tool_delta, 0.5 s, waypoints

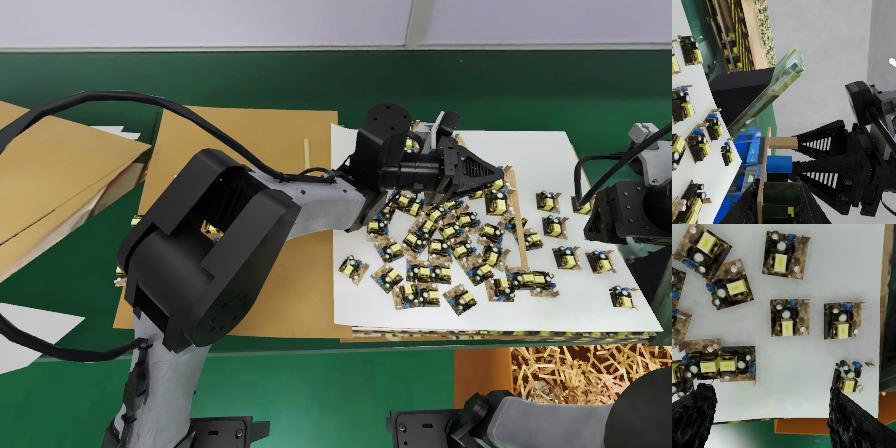R 379 388 207, 10 98 19, 99 -8 -10, 58. L 236 390 302, 100 2 -6, 1 -99 -16, 16. Camera 523, 1 87 49, 100 -1 0

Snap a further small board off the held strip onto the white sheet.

R515428455506507501501 L500500500500500500484
